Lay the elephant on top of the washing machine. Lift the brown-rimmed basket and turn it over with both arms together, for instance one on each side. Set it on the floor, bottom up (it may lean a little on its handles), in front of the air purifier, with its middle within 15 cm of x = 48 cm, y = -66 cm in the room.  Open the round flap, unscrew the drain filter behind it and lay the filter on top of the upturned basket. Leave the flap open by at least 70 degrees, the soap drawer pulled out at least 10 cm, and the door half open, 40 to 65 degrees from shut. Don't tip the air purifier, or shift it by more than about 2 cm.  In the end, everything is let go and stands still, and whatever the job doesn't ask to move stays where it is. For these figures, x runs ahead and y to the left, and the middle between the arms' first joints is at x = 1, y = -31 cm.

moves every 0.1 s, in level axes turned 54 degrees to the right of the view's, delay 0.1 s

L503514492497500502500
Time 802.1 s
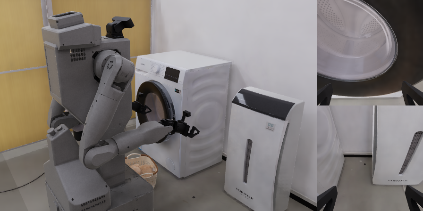C562 R577649324501535594600500499089e569641166 L455653325501538592600500499089e458640165

L506524486494500504500
L511544476490500505500
L512554470487499506500
L512558467485500506500
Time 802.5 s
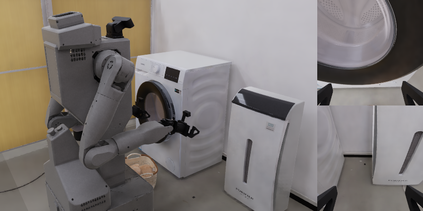C562 R577649324501535594600500499089e569641166 L458665318498547588600505499089e459638161

L513557468485501505500
L512555469485502504500
L512556469484503503500
L512555470483503502500e494499498
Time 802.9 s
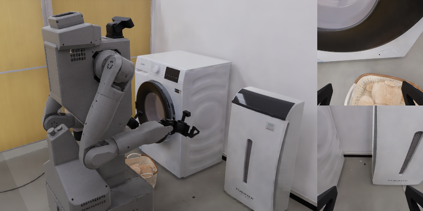C562 R577649324501535594600500499089e569641166 L464688305496565576599511496089e460636156

L512555470483504502500
L511554470484504501500
L511555470483504500500
L511548474485504500500
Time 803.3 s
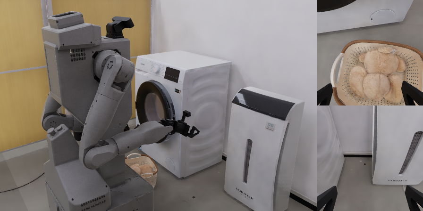C562 R577649324501535594600500499089e569641166 L469711291497581558599512488089e458635156

L510540481488503500500
L505527488491502500500
L504518493494502500500
L502508499
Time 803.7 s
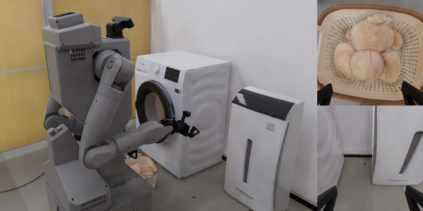C562 R577649324501535594600500499089e569641166 L472726282499590543598509483089e458637158

L501502502
L499499503
L499499503
L499499503
L499499503
L499499503
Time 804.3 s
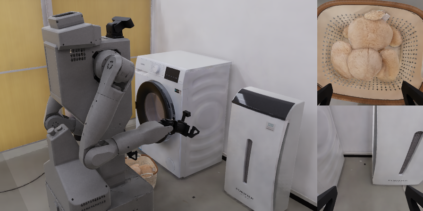C562 R577649324501535594600500499089e569641166 L473727281499591542598509482089e458637159

hold
hold
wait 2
L498513499499501503500
L497526498499502507500
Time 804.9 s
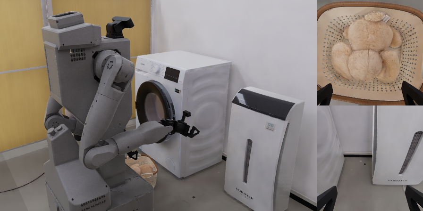C562 R577649324501535594600500499089e569641166 L473728282499591542598509482089e458638160

L495542498499503511500
L495549499499503512500
L494546504499502510500
L496538509500502508500
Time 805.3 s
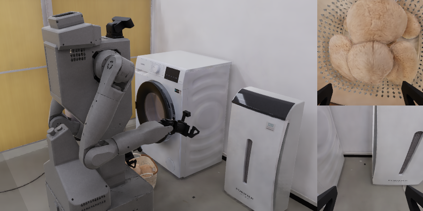C562 R577649324501535594600500499089e569641166 L470745280488591540595523477089e459640165

L498524513501501505500
L499515513501501503500
L500506508
L500501504
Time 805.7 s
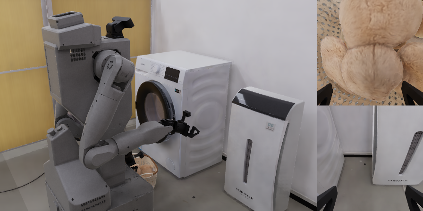C562 R577649324501535594600500499089e569641166 L469754283483590540593529476089e461644173

hold
hold
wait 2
L501504501
L500508502
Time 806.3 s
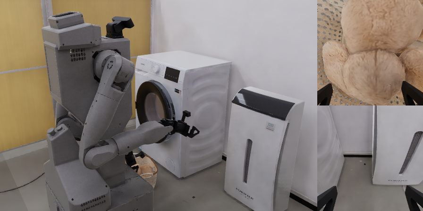C562 R577649324501535594600500499089e569641166 L469754285482589541592529476089e461644174

L500510503
L499510505499500499500
L500508508
L499508508
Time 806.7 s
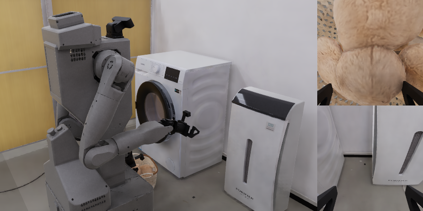C562 R577649324501535594600500499089e569641166 L469758284483590540592529475089e461645176

L498506506
L494505506
L492505507
L490506508
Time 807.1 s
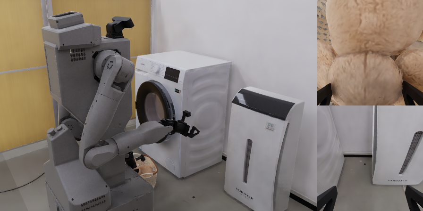C562 R577649324501535594600500499089e569641166 L469761285483590540592528475089e462645179

L491504507
L491506508
L491509509
L500500500
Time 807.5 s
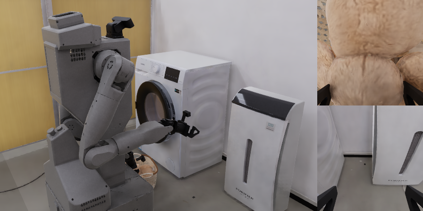C562 R577649324501535594600500499089e569641166 L468763286482590540592529475089e462646180

L500500500500500500500
L500501499
L498502499
L499502499499500500460
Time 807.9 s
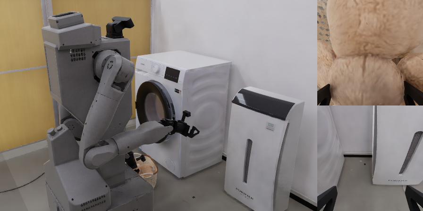C562 R577649324501535594600500499089e569641166 L468762287482589541592530475089e462646180

L499502499499500500460
L500503499499500499460
L499503499499500499460
L499503499499500499460
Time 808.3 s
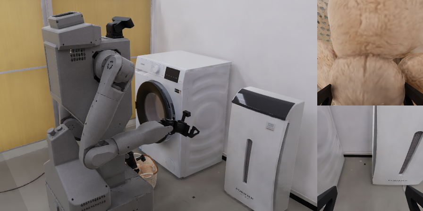C562 R577649324501535594600500499089e569641166 L467762287481589541592531475085e462646180

L500495499
L500488499
L500475499
L500465501501500499460
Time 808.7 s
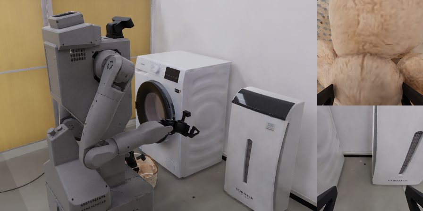C562 R577649324501535594600500499089e569641166 L467759287481590540592530475078e461645179

L501458501501500499460
L500456501500500500460
L499472502500500500460
L499490501501500499460
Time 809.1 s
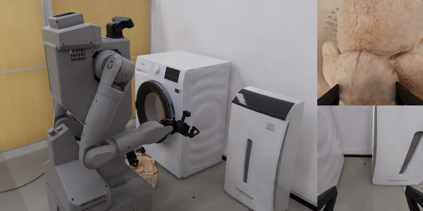C562 R577649324501535594600500499089e569641166 L468744286482590540592530475067e459643172

L499500501500500499460
hold
L499499502
L499499501
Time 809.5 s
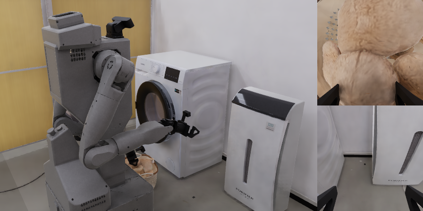C562 R577649324501535594600500499089e569641166 L468743286482590539592529474067e458643171

L499499501
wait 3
L500508501
L500517501
L500526501
L500530500
L501528501
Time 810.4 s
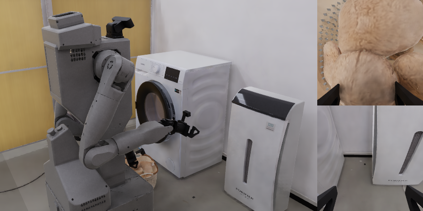C562 R577649324501535594600500499089e569641166 L467750286483590540592529474066e459644173

L500525500
L501523498
L502520496
L503513498499500498526
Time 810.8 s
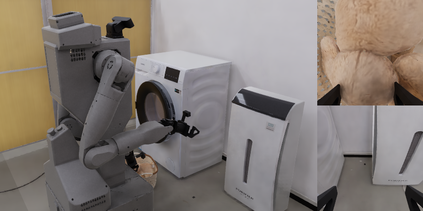C562 R577649324501535594600500499089e569641166 L466757287480589541591532475064e460645178

L504508498499500498527
L504506498499500498523
L502504497499500499505
L501503497
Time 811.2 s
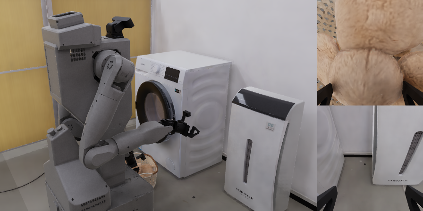C562 R577649324501535594600500499089e569641166 L467760287482590540592530475089e461646179

L500502498
L500502498
L503502498
L506502498
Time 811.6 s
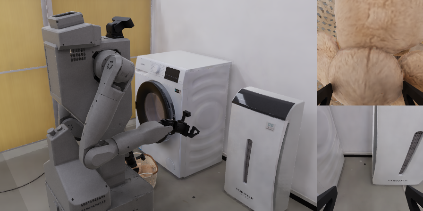C562 R577649324501535594600500499089e569641166 L467760286482590540592530474089e461646179

L508494495
L509486492501499499500
L507488495
L504498493
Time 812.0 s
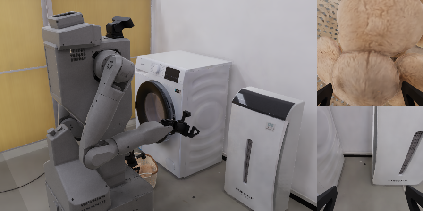C562 R577649324501535594600500499089e569641166 L469757287483589542592529476089e462645177

L500502495
hold
hold
hold
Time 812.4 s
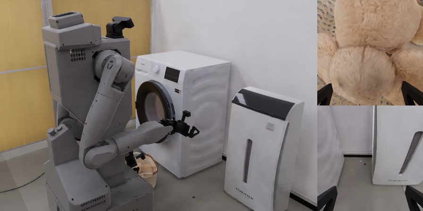C562 R577649324501535594600500499089e569641166 L470757285483590541593529476089e462645176

L498500503498502500500
L497501506497504500500
L494501510497505500500
L492499514498505500500
L492499513498505500500
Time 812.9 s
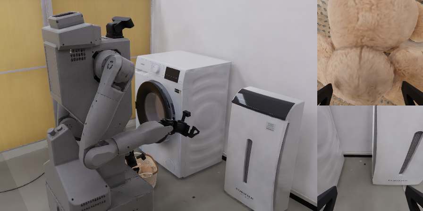C562 R577649324501535594600500499089e569641166 L470757286486591538592527470089e459645178

L494500508498504501500
L496504505
L498508504
L498510503
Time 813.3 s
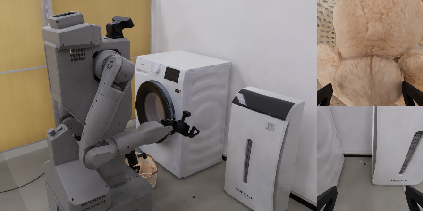C562 R577649324501535594600500499089e569641166 L468758289487592536590526466089e456646182

L495508504
L492505505
L490504507
L489504507
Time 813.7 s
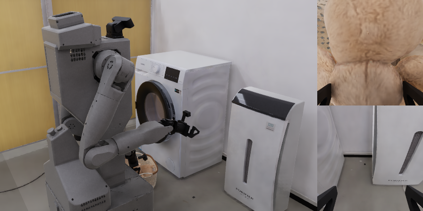C562 R577649324501535594600500499089e569641166 L468761290487593535590526465089e456647184

L490505507
L491506507
L492507507
L491508506
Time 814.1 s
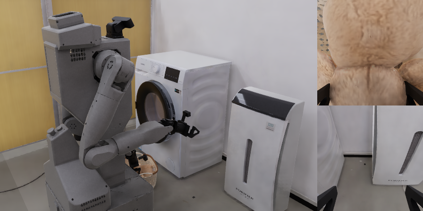C562 R577649324501535594600500499089e569641166 L467763291488593535590525465091e456647186

L491508507
L500500500500500500500
L500500500
L498501500
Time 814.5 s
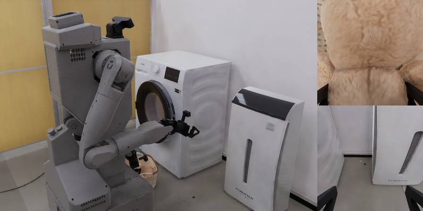C562 R577649324501535594600500499089e569641166 L468764291488593535590525465091e456648187

L498503500
L498503500
L498502500500500500460
L498502501500500500460
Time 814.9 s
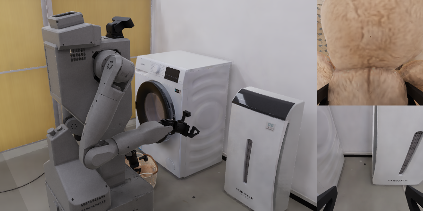C562 R577649324501535594600500499089e569641166 L468763291488593535590525465090e456648187

L498502501500500500460
L498502500500500500460
L498502500500500500460
L498495500
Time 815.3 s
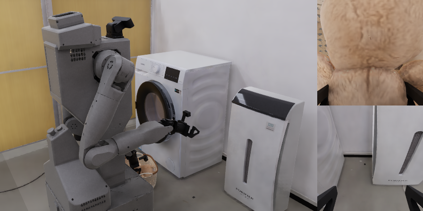C562 R577649324501535594600500499089e569641166 L468763291488593535590525465089e456648187

L498488500
L498475500
L498463503
L499457503
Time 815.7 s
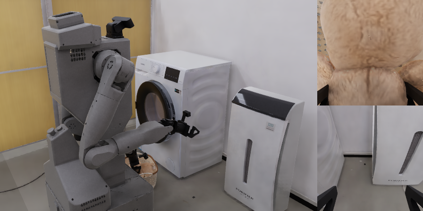C562 R577649324501535594600500499089e569641166 L467757291488593534591525465089e455647184

L499456502
L498472501
L498489501
hold
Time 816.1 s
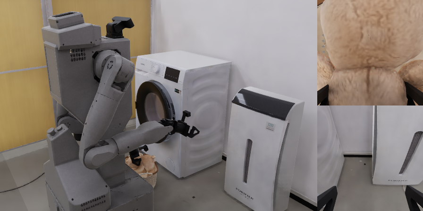C562 R577649324501535594600500499089e569641166 L467744292488593535591525466089e452645178

hold
L499499502
L499499502
hold
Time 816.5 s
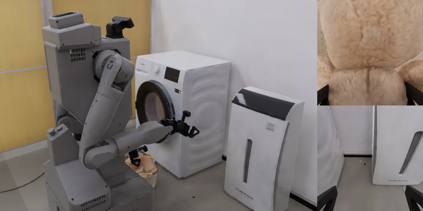C562 R577649324501535594600500499089e569641166 L467745291488593534591525465089e451645177

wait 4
L500484500502502498490
L500468500503503497490
L496448500506505494490
L493442493506507492490
L482452484509510489490
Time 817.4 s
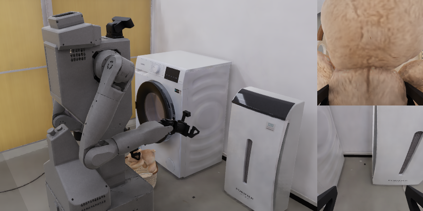C562 R577649324501535594600500499089e569641166 L467729293497591541590521462089e443641172

L471466478511512488490
L464483470510513488490
L464491465509513488490
L466495465509513487490e459463474
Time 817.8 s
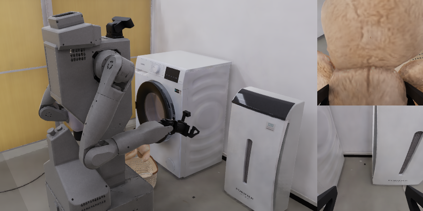C562 R577649324501535594600500499089e569641166 L457716286520582554586512450089e424630160

L467496467510513486490
L466499467509512487490
L461504464507512488490
L460506460507512488490
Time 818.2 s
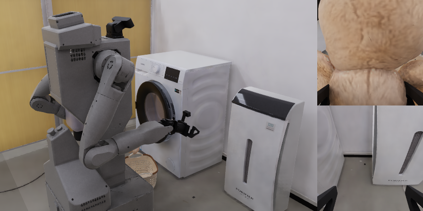C562 R577649324501535594600500499089e569641166 L445710278547563562577505437088e410618153

L464503463508513488490
L464496469509513488490
L463489476511512487490
L459481484512512489490
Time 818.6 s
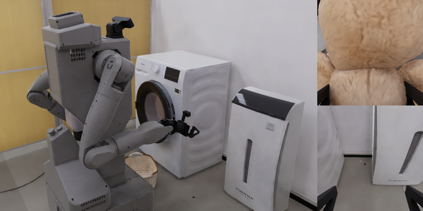C562 R577649324501535594600500499089e569641166 L432710262569545557563500423088e401610153

L458477486512512490490
L461464492512513493490e482491511
L461454499512513495490e485490507
L472444513511509500490
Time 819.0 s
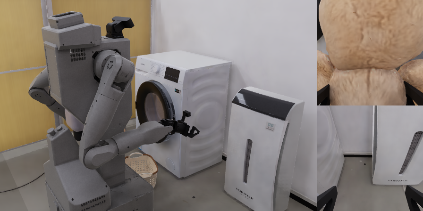C562 R577649324501535594600500499089e569641166 L417698256585526547547507412088e392606157

L482443517508507504490
L493439520505505507490e496483487
L497442522503503509490e506493484
L503443525504501509490
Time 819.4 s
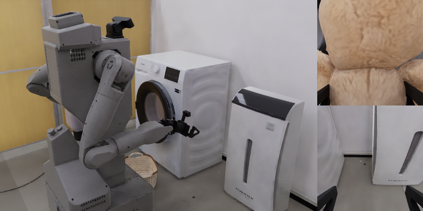C562 R577649324501535594600500499089e569641166 L408674265587528541536521409088e387598156

L507444524503502508490
L501442526502502510490e505503496
L499441529503501510490e509513501
L503439532505500509490
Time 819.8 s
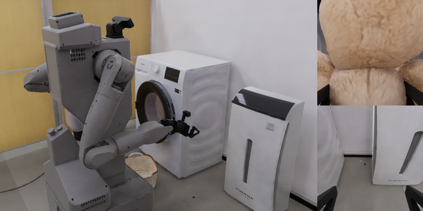C562 R577649324501535594600500499089e569641166 L408651275583540539529529409088e387596154

L504440531505501509490
L500440530504502510490e494512520
L500440531504502510490e496520527
L501437533504502510490e494520534
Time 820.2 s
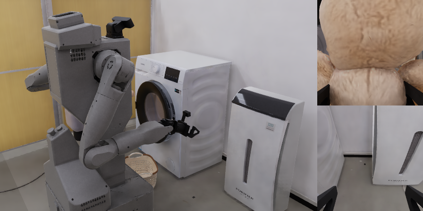C562 R577649324501535594600500499089e569641166 L408629286577550539521537410088e385598159

L500430536506501510490
L499431536506502511490
L501438532505503511490e473491545
L501440531504503511490e473486546
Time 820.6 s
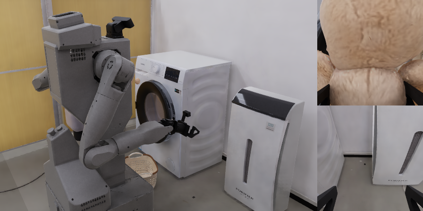C562 R577649324501535594600500499089e569641166 L407604299570559541513545412088e378599172

L500435534505502511490e470476548
L499430536505502512490
L499430535504502512490e465451549
L500432537503501511490e467445549
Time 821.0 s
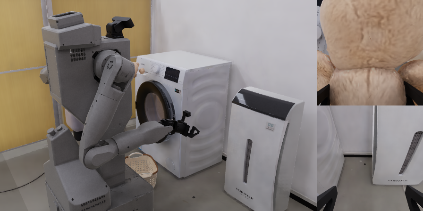C562 R577649324501535594600500499089e569641166 L407583310562567541503551414088e368590188

L498431541503500512490e470437551
L498429548502498512490e473428555
L498427555501495512490e476419559
L498428566500491511490e481409563
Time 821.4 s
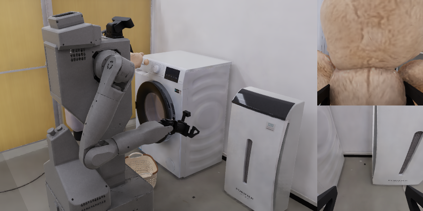C562 R577649324501535594600500499089e569641166 L407566321553573542496552415088e359574202

L498428575499488511490e487399567
L498436579497485509490e493399566
L500447574496485507490e498409561
L501457576494484506490e504411562
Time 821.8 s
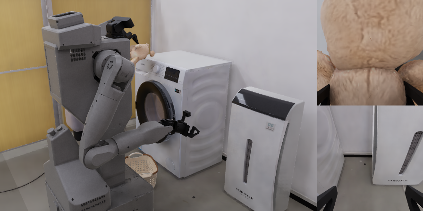C562 R577649324501535594600500499089e569641166 L405551334544577546499552414088e356556215

L502463570495485505490e508420556
L500468572494482503490e512422556
L500471565495482502490e514432549
L498473567495480502490e518434551
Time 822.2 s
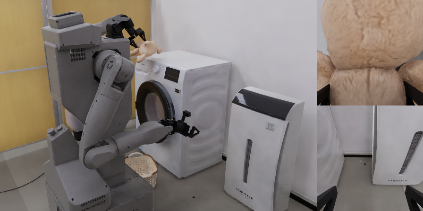C562 R577649324501535594600500499089e569641166 L404546350536582545508546411088e356539227

L499481558495483501490e519445545
L498486567493479500490e526443553
L497490575492476500490e535443562
L496496584491474500490e544445571
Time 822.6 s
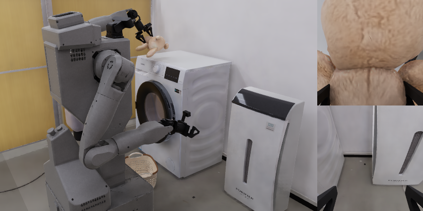C562 R577649324501535594600500499089e569641166 L404540367527584547524542412088e361523241

L496500592490472499490e554448580
L498511589492476499490e554459578
L499523585494481500490e553470574
L501527572496486500490e547479563
